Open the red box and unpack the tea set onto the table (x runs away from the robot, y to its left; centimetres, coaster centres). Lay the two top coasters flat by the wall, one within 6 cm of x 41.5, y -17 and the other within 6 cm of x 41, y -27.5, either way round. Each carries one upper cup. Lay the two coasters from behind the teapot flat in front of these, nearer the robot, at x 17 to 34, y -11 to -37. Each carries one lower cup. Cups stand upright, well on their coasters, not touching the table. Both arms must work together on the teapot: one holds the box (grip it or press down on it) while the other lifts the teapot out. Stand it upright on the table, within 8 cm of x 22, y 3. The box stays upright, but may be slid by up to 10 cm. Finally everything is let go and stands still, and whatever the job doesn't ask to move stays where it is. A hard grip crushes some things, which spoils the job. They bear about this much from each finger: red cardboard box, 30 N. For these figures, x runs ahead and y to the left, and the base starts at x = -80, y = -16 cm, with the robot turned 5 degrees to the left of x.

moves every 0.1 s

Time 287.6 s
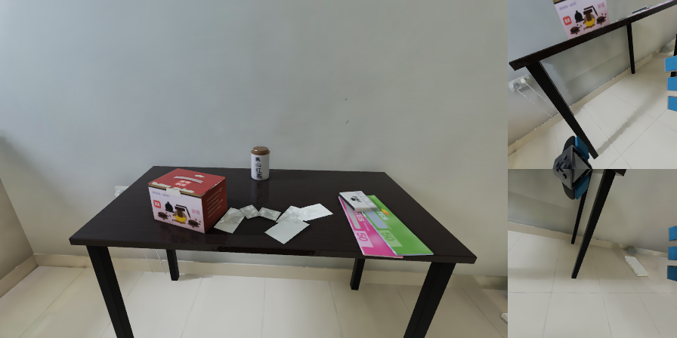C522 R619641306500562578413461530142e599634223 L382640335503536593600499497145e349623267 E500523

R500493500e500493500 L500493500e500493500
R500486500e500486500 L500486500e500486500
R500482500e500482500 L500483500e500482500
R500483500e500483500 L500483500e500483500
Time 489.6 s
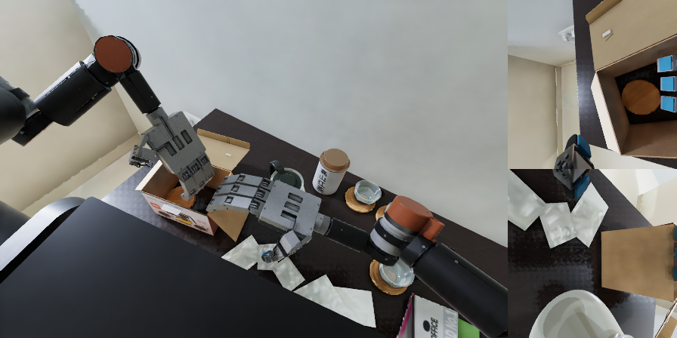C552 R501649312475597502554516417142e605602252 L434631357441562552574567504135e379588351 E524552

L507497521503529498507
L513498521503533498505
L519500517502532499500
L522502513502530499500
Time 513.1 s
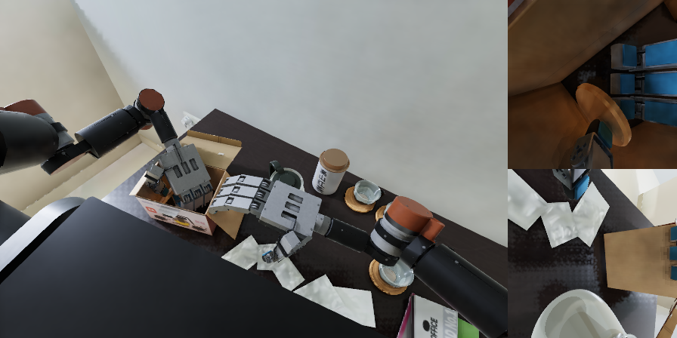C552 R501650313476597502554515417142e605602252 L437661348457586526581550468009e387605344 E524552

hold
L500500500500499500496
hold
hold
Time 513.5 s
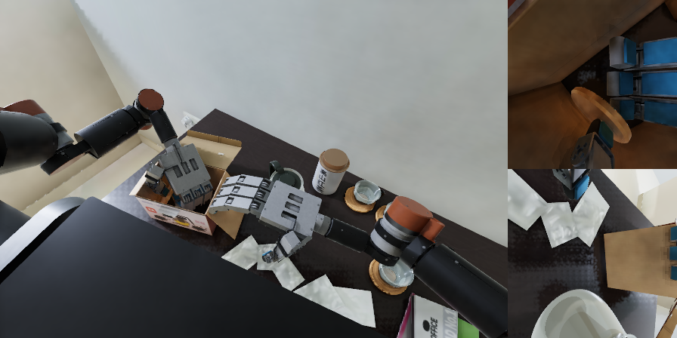C552 R501650313476597502554515417142e605602252 L437661348457586526581550469003e387606344 E524552

L500500500500500500505
hold
hold
L500500500500500500505
L500500500500500500505
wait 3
R500499500 L501500500500500500496
R501498500
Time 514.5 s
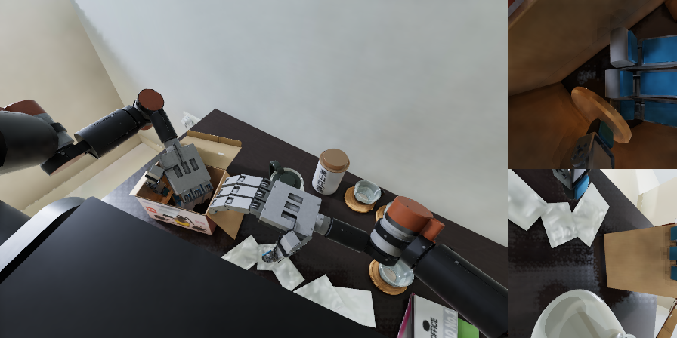C552 R501649312476597502554515417142e606602252 L437661348457586526581550469000e387606344 E524552

R503496499 L501498500
R504494498 L502497500
R506493498 L502494499
R508493498 L502491498
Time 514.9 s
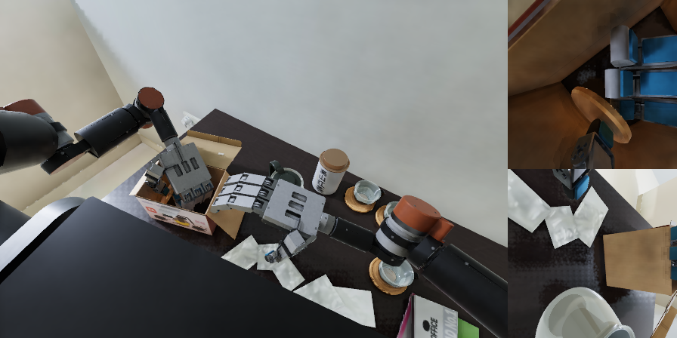C552 R503647312476597502554515417142e610602252 L437659348457586526581550469000e387605344 E524552

R508493498 L502490499
R509493498 L501489500
R509494498e512503496 L501489500
R508496498e511503496 L501490500
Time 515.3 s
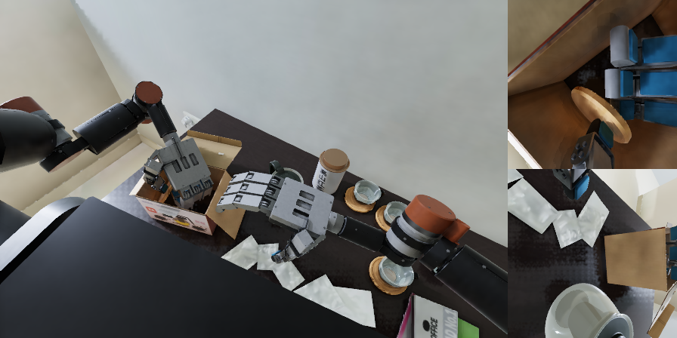C552 R507644311476597502554515417142e615602251 L438655348457586526581550469000e387604345 E524552

R504498499 L500495501
hold
hold
hold
R506482500498502498500 L501488500
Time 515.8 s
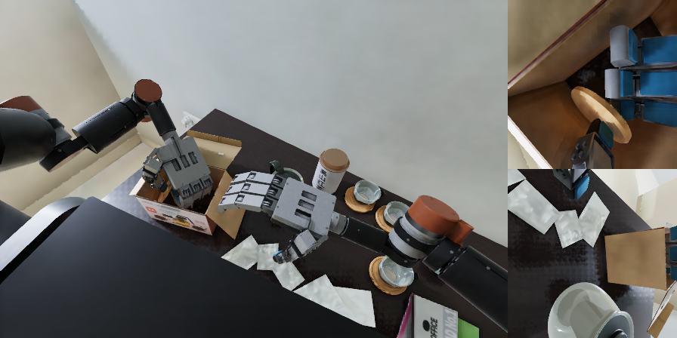C552 R508642310476597501553514417142e618599252 L438653348457586526581550469000e387603345 E524552

R511464501496503496500 L501477500
R526464501492506490494 L500475501
R538467501487509484494 L500475501
R552477501487513479485 L501468501
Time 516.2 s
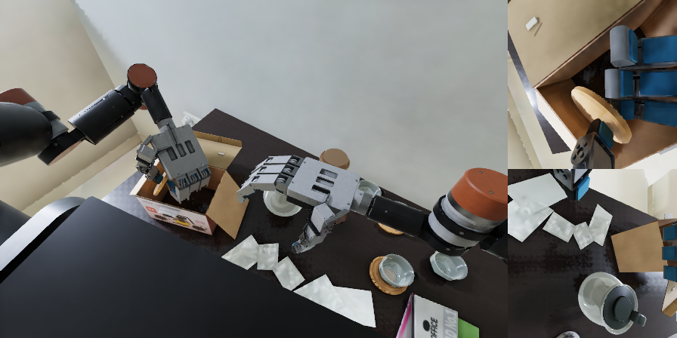C552 R518629310489599487546494411134e629576258 L438643348456586526581550469000e386600347 E524552

R561485501489517476483 L501461501
R566492500492519476485 L502460501
R567496500495520478485 L502460501
R566501498498522481484 L517471499501501496500
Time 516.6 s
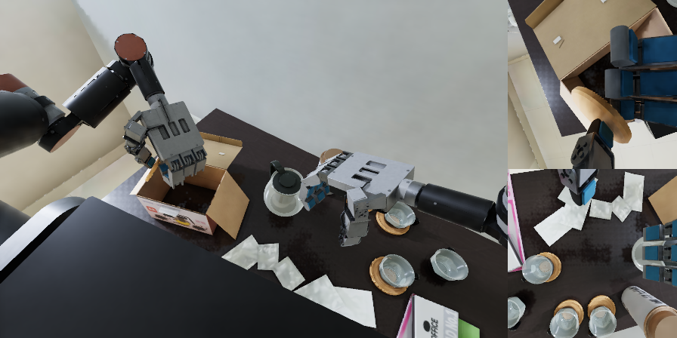C552 R549625309517594470505468405092e624529253 L440624347457587526581549469000e389594351 E524552

R566505497501524483485 L533482496500501492500
R565509495502525487483e509488490 L549491492499501488500
R563510495503526489485e519505497 L560499490499501484500
R560513492504528493483 L561502488499499484500
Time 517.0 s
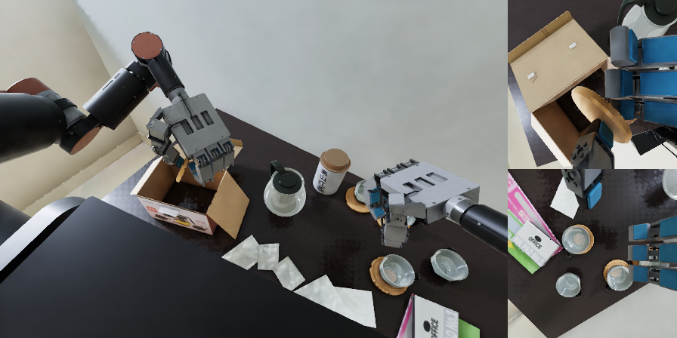C552 R579629307521591465460475412056e626523249 L462621344476594525589531468000e401596350 E524552

R560515492506529495485 L561503488499498485500
R560518491506529498484 L561503488499498485500e533519486
R560520491507530500485 L562502487499497485500e533519484
R560521491508531501500 L562502487499495485500
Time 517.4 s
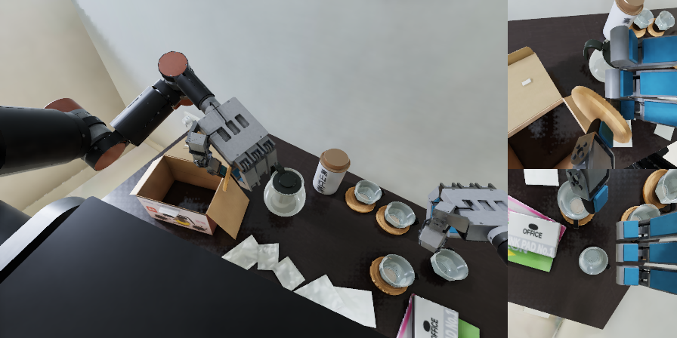C552 R603635305509594468426485434028e630531252 L487622340496597524595511471000e412603345 E524552

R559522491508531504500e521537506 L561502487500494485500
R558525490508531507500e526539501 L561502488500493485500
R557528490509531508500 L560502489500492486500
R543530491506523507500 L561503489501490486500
